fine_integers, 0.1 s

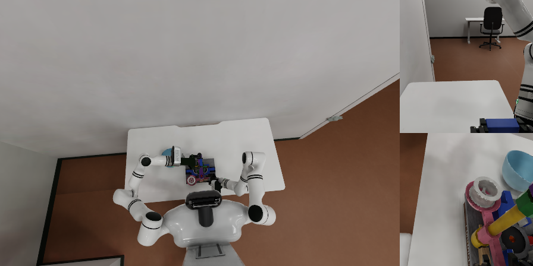R 219 -51 99, 30 53 -79, 94 -3 33, 30. L 293 -1 328, -3 -88 -47, -100 4 0, 44. Camera 74 11 1396, 36 -2 -93, -10 -100 -1
21916,-5060,9873,-19397,-20735,-9367,2999,29272,-149,32781,15219,-15813,9172,4398

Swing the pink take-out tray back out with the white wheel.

21175,-6517,12123,-19425,-20730,-9419,3026,29296,423,29184,15604,-15973,8875,0
